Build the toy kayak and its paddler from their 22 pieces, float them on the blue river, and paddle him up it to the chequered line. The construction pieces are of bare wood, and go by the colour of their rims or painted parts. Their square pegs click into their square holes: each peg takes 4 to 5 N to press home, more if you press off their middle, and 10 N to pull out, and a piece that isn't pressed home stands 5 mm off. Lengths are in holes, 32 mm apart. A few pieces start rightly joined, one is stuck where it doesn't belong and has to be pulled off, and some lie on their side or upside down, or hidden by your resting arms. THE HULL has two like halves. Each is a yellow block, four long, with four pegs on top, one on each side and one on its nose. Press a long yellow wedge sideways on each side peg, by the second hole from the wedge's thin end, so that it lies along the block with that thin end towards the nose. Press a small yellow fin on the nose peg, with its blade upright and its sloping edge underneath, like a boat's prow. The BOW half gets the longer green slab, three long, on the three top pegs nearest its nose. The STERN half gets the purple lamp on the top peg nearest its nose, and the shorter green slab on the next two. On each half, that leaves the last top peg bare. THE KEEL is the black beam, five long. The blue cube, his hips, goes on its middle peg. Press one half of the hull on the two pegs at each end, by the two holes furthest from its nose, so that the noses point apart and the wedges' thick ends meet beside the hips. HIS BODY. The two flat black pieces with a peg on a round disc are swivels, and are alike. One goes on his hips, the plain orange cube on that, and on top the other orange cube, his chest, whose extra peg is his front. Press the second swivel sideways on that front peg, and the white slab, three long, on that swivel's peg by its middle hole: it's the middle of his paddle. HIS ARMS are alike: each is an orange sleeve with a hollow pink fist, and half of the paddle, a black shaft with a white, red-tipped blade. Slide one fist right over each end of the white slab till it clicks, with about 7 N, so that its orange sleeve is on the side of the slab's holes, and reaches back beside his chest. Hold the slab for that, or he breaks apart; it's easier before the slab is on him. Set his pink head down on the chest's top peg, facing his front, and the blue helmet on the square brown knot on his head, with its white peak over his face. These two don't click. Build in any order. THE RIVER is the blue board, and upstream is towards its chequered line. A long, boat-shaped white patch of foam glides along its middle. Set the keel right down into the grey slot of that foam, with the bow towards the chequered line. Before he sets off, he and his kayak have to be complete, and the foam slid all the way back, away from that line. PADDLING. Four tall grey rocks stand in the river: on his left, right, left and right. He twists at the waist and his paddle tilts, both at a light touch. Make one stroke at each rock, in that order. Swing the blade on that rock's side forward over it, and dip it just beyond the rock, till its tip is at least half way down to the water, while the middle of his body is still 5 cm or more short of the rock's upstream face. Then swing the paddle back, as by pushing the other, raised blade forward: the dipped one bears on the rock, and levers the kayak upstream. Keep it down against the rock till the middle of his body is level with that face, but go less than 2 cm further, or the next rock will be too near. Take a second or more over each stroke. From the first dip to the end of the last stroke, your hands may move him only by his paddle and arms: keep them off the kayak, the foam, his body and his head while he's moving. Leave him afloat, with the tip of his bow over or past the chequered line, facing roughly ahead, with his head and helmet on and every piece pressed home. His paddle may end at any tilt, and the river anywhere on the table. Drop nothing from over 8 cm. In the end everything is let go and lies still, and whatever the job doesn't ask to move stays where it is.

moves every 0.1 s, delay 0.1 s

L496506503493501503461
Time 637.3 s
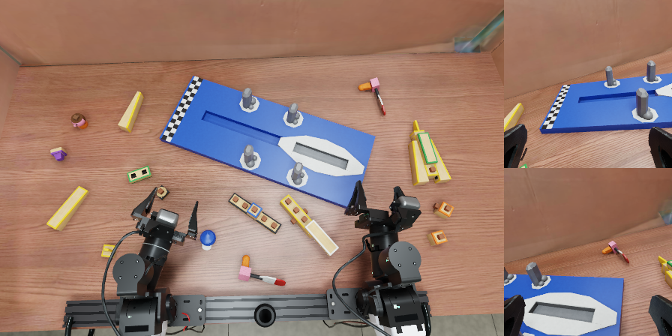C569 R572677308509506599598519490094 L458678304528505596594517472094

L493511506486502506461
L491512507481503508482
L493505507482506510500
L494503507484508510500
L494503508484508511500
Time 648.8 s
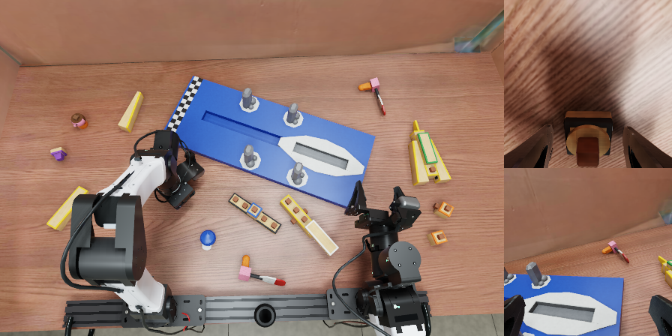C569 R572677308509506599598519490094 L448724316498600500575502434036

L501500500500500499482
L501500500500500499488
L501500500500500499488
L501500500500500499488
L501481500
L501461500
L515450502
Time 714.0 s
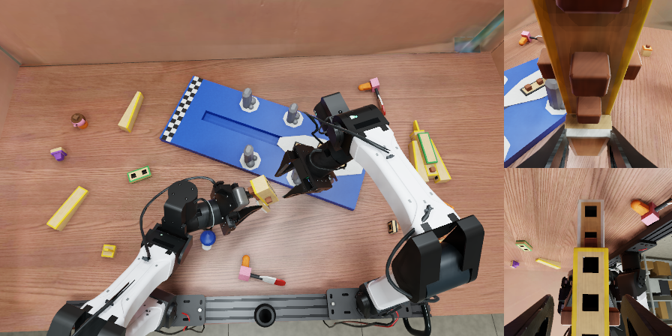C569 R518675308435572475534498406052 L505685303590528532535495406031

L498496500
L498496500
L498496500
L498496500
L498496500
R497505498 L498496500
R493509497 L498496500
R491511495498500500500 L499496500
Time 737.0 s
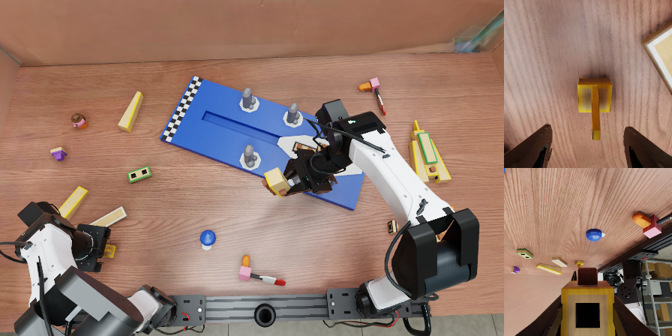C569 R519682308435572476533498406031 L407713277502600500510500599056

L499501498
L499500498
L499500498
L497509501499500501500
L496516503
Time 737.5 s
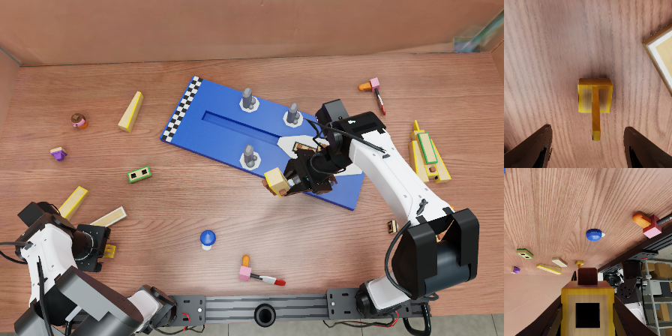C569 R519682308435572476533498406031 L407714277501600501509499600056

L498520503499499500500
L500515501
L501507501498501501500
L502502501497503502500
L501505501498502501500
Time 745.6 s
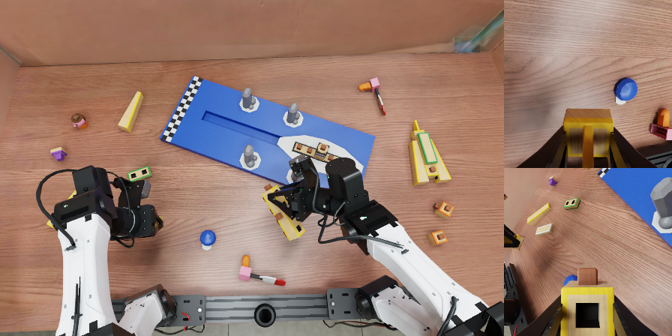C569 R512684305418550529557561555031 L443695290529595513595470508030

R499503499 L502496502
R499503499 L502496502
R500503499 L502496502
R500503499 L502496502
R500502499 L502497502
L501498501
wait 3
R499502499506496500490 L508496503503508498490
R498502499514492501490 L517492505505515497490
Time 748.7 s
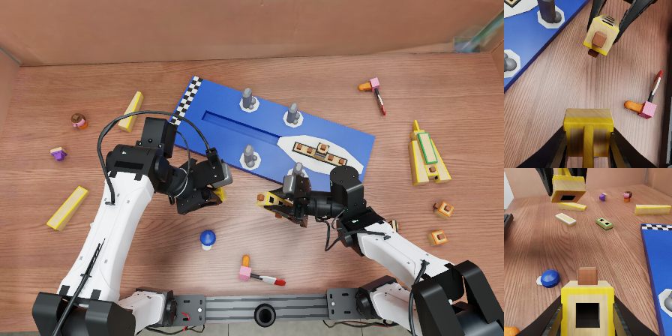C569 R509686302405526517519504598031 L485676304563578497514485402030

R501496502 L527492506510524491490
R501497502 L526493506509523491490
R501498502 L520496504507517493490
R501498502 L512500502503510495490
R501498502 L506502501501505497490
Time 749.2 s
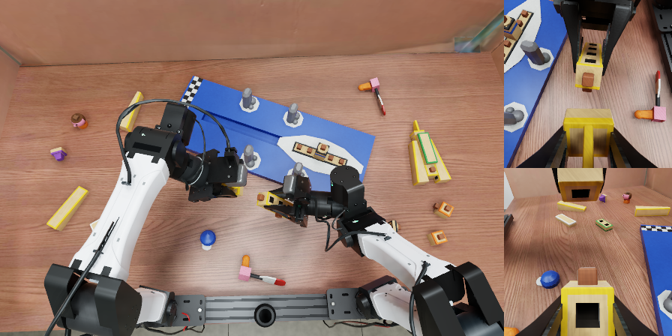C569 R509686302405526517519504598031 L492673305567574491491496401030

R501498502 L508506501500504498490
R501498502 L511509501499504498490
R501498502 L513511500498503498490
R501499502 L512512500498503498490
R501499502 L510513498497502499490
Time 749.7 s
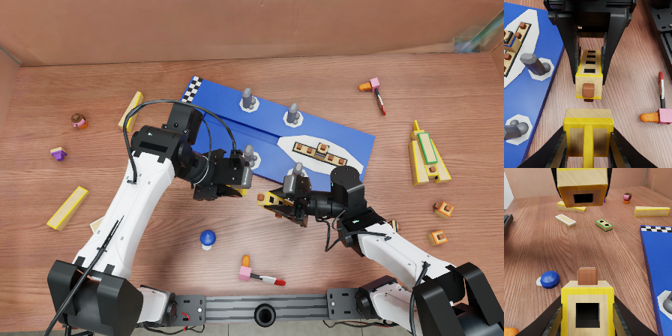C569 R509686302405526518519503598031 L496673306568573490485500401030

R501499502 L509515497496502499490
R501499502 L509516497495501499490
R501499502 L508517496494501500490
R501499502 L505516496493500500490
R501499502 L503514496493499500490
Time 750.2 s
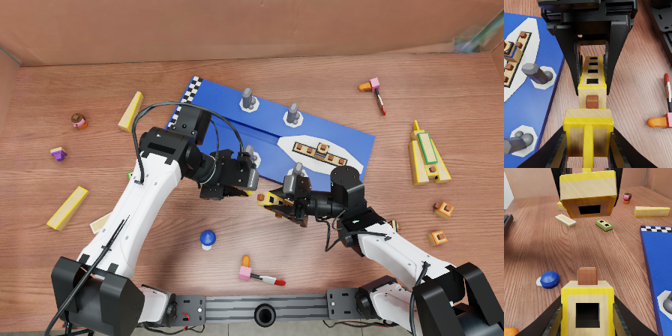C569 R509686302405526518519503598031 L499674306569572489482503402030

R501499502 L502513497493499500490
R501499502 L501513497494499500490
R501500502 L501512497494499500490
L501512497494499500490
L501512497494499500490
L501512497494499501490
L501512497494499501490
L501510497495498500490
L501509497495498500490
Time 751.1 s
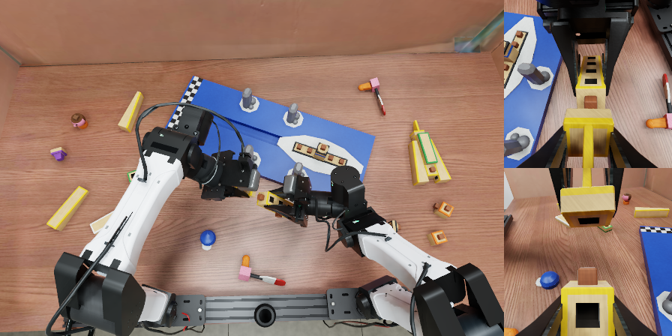C569 R509685302405526518519503598031 L499675306569572488482501402030

L501508497495499500490
L501506498496499500490
L501506498496499500490
L500506498496499500490
L501506498496499500490
L500506498496499501490
L500506498496499501490
L501506498496499501490
L500506498496499501490
L500506498496499501490
L500506498496499501490
L500506499496499500490
L500506499496499500490
L500505498497499500490
L500504498497499500490
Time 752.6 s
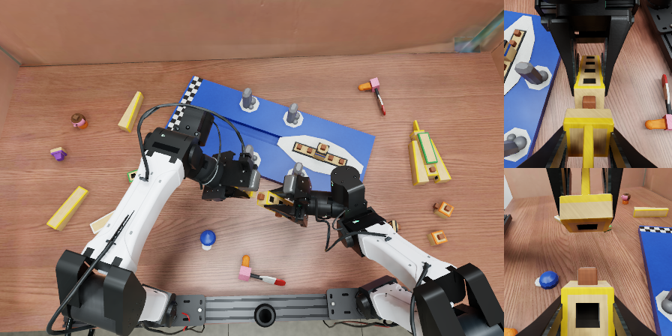C569 R509685303405526518520503598032 L499676306569572487482500402030

L500504498497499500490
L503507498497499500490
L505510497496499500490
L506512497496499500490
L506512497496499500490
L506512497496499500490
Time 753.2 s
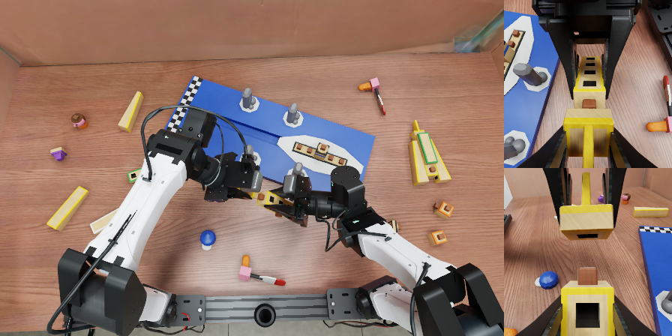C569 R509685303405526518520503598032 L501678306569571487482500402030

L506511497496499500490
L505511497496499500490
L503509497496499500490
L502507498496499501490
L501506498497499501490
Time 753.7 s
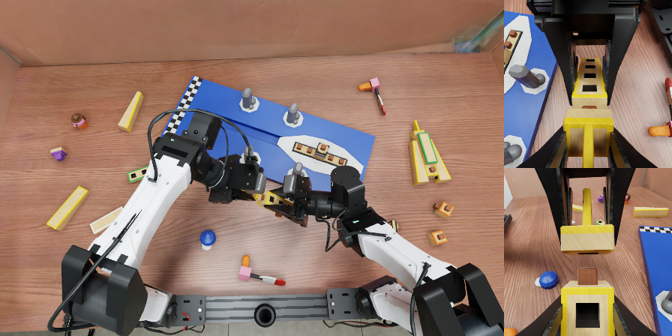C569 R509685303405526518520503598032 L502679305569571486482499402030

L501506499497499500490
L500505499
L500505499
L500505499
L500505499
L500505499
L500505499
L500503499
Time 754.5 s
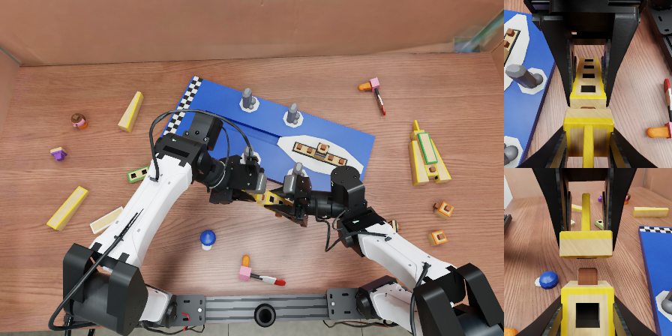C569 R509685303405526518520503598032 L503681305569571485482497402030

hold
hold
hold
L501502500
L501502501
L502503500
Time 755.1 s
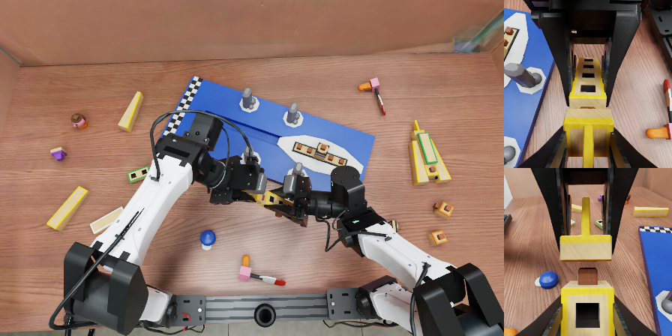C569 R509685303405526518520503598032 L503681305569571486483497402030

L502503500499501501490
L503504499
L503504498
L503502498499501501490
L502503498
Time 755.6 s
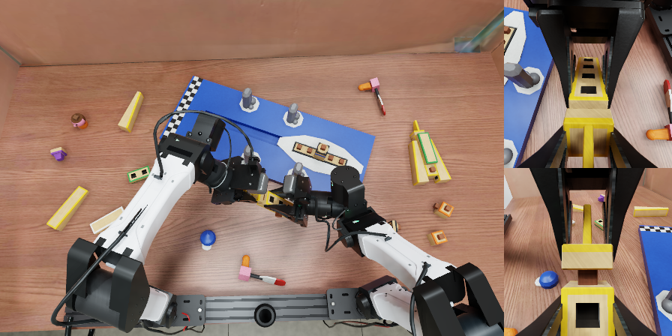C569 R509686303405526518520503598032 L504682305569571484482495402030

L503504497498502501490
L503505497
L503505497498502501490
L502505496498502502490
L503505496498502502490
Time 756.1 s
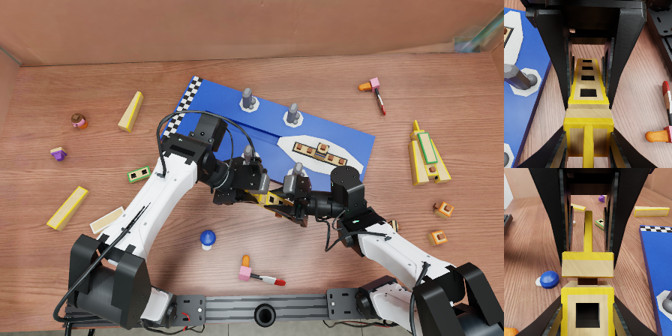C569 R509686302405526518519503598032 L504683304569570483482494402030

L503506496499503502490
R496487501505498502490 L504507495
R491475501508495505490 L505509494
R490469502510494506490 L506512491498502501490
R488463502512493507490 L506514490498502501490
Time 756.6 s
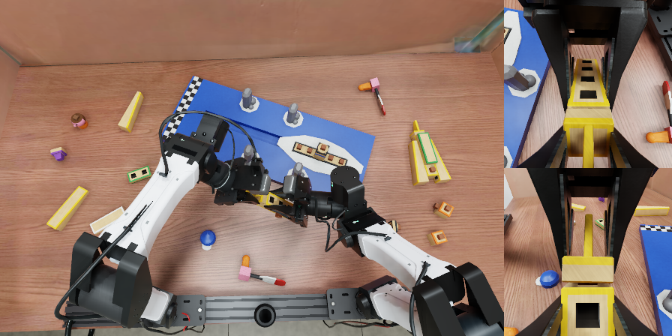C569 R509686303405526518520503598032 L505684305569570483481495402030

R486459501513492508490 L505515488496502503490
R484454500515490509490 L505516485494502503490
R485455500515490509490 L505515485494502504490
R485455500515490509490 L504515485494503504490
R485454500514490509490 L504515485494503504490
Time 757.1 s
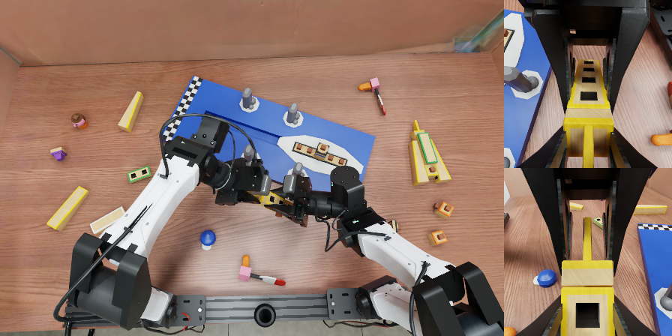C569 R509686303406527519521503598032 L505685305570570484481496402030

R485454500514490509490 L504515486494503504490
R488463500511492507490 L503511488496502503490
R490470500509493506490 L502507491497501502490
R492475499507495505490 L501505492498501502490
R492475500507495505490 L501505492498501502490
R494480500506496504490 L501503494
R495483499505496503490 L500501495499500502490
R496486499504497503490 L500500496
R497488500503497502490 L499499497500499501490
R498491499502498502490 L499497498
R499494499502499501490 L498496498
R500496500501499501490 L498494500501499501490
R500496500 L498494500
R499496499 L498494500
R499496499 L499494501
R499496499 L499494501
R499496499 L498494500
R499496499 L498494500
R499496499 L498494500
R498496499 L499494501
R498496498 L499494501
R499496499 L499494501
R499496499 L499494501
R499496499 L499494501
R499496499 L499495501
R499496500 L499495501
R500497500 L499496501
R500497500 L499496502
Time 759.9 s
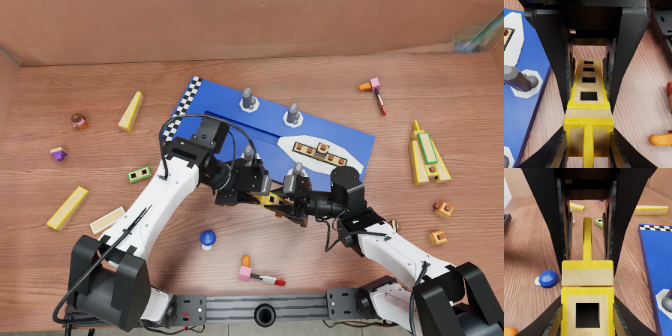C569 R509686302405526518520503598032 L505684304569570484482495402030

R499498500 L499496502
R499498500 L499496502
R500498500 L499496502
R500498500 L500496502
R500498501 L500497502
L500497502
L500497502
L500497502
L500497502
R496488500504498502490 L501502498500501500490
R492478501507496504490 L502507494497502501490
R490472502509495505490 L503512492495502502490
R488465502511493507490 L505516489494503502490
R487462502512492507490 L506519488493503502490
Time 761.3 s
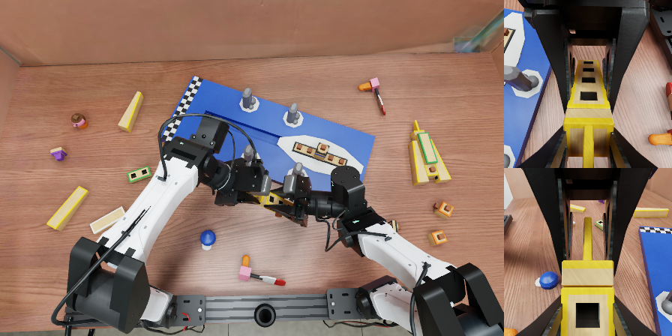C569 R509685303405526518519503598032 L505683304569570485482496402030

R486458502514492508490 L507521486493504503490
R486458502514492508490 L507521486492504503490
R486459502513492508490 L506521485492504503490
R486459502513492508490 L506521486492504503490
R486459502514492508490 L507521486492504503490
R489468501511494506490 L505517489494503502490
R492475501508495505490 L504514491495502501490
R493480501507496504490 L503512493496502501490
R493480501507496504490 L503512492495502501490
R495485501505497503490 L502510493496501501490
R496488501504498502490 L502508495497501501490
R497491501503498501490 L501507495497501501490
R498493501502499501490 L501506496
R499496501 L501505498498500500490
R500499501501500500490 L500503499
R501502500500501499490 L500502499499500500490
L500502499
L500503499
L500503499
L500503499
L500503499
L500503499
L500503500
L500503499
L500503499
L500503499
L500503499
L500503499
L500503499
L500503499
L500503499
L499503499
L500503499
L500503499
L500503499
L499503499
L500503499
L500503499
L500503499
L499503499
L499503499
L500503499499500500528
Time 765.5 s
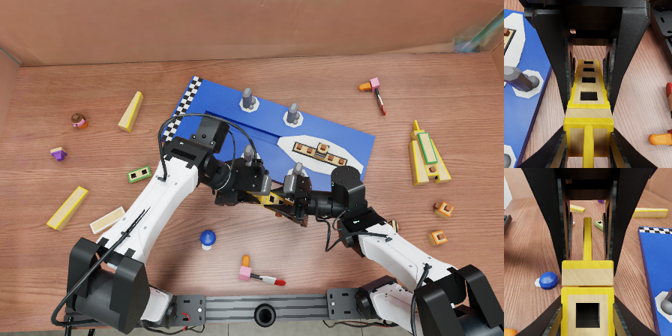C569 R509685303405526518520502598032 L505683304569570485482496402030

L500502499499500500528
L500502499499500500517
R499497499498499501490 L500502499
R499497499498498502490 L500502499
R498497499498498502490 L500502499
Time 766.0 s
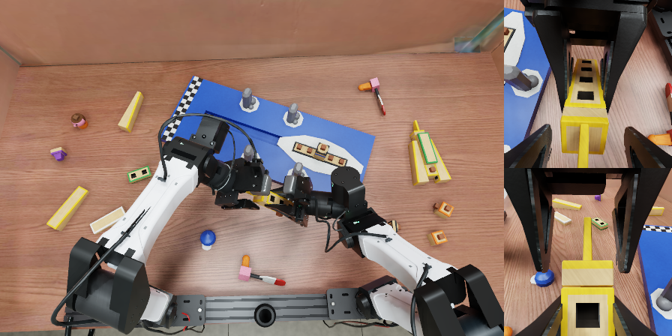C569 R510686303406527520521501598031 L505683304569571485483495402057

R498497499 L500502499
R498497499 L500502499
R498497499 L500502499
R498497499 L500502499
R498497499498498502490 L492490504501500499500
R499497499 L484477508502500498500
R499497499 L485474513505501497500
R499497500 L483466518507500495500
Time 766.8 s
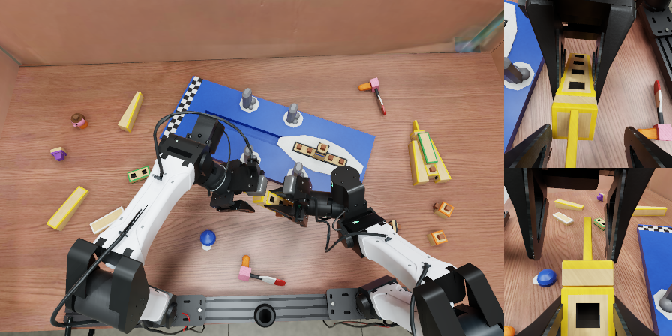C569 R509686302405526519520502598031 L500680304569571483485490402057

R500497501 L479465514504499494500
R500497501 L485472514504499495500
R504502501493502504490 L494478513501496492494
R508506501486505507490 L500482509495493489494
R512512499478506509490 L500482507489489487500
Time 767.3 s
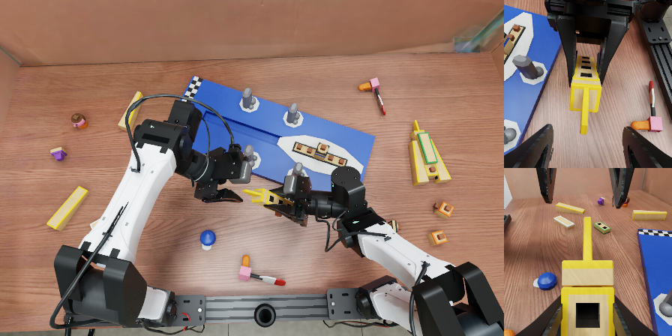C569 R510686303404522520521505598031 L495672306574565484490487401052

R514515498472507509490 L501481506486486486500
R513510499471506510490 L501483505484485486500
R512506499471506511490 L501486503482484486500
R510504501471506511490 L500486503481484486500
R509504502469506511490 L500485502482484486500
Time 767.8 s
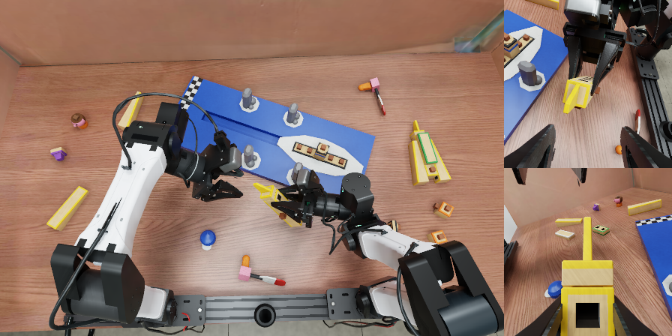C569 R514687305404514523526534590031 L495670307585550486505465406051

R508502505469507511490 L500483502483484486500
R507500507469507511490 L500482500483484486500
R505499509469507511490 L499481500482484486500
R504498512469507511490 L498482499480484486500
R502497516470508511490 L498483499479484486500
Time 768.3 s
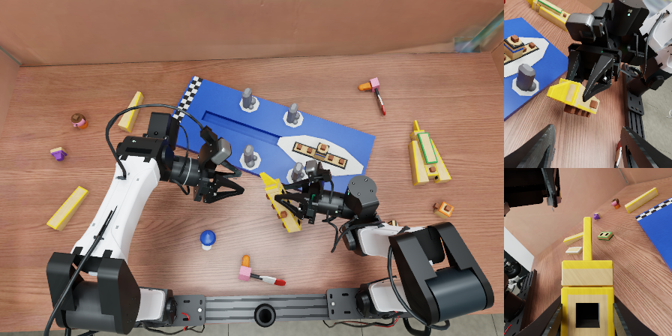C569 R516686307404509525525561575032 L495668308593536495516448416052

R501494521471508511490 L498484499478484486500
R498490527472509512490 L498485497476484486500
R496486533473510512490 L497487496473484486500
R494484537473511512490 L496489495469484486500
R492482538474511512490 L496492495466485486500
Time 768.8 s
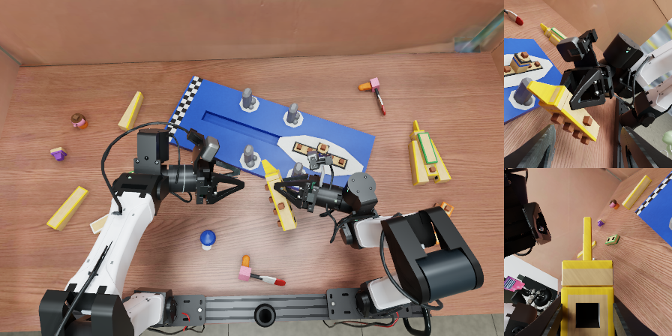C569 R515683315405505530520585549032 L495666309598519511521435427051

R489481539475511512490 L496495496464485486500
R488481540474511512490 L496498497464485486500
R487478542474511512490 L495500500464484486500
R486474544475511512490 L495501503465483487500
R485474546477511511490 L495502506468483488500
